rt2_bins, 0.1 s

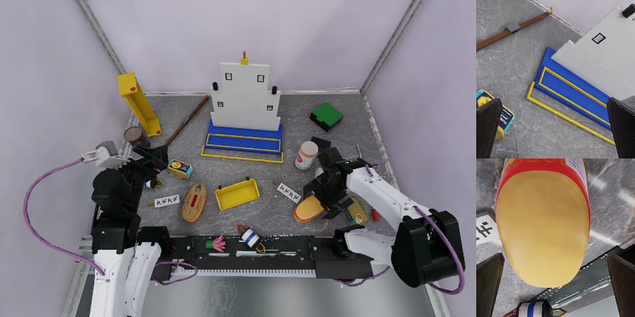R 138 -233 56, -2 1 -100, -82 -57 1, 84. L 231 293 282, 99 4 -14, 12 -82 56, 84. Camera -108 16 857, 49 3 -87, 1 -100 -3

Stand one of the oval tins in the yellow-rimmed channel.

0 125 128 122 127 131 127 0 128 128 128 128 128 128 0
